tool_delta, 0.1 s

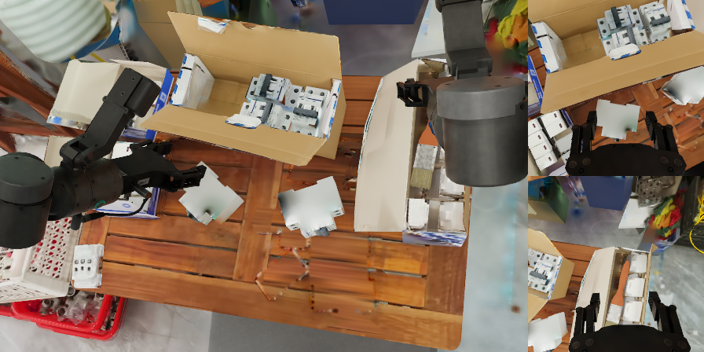R 60 614 298, -1 82 58, 100 0 2, 61. L -295 668 248, 31 85 43, 81 0 -59, 61. Camera 839, -24 92 30, 97 25 0

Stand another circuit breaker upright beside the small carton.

R500500500500500500499 L459501510497504504499
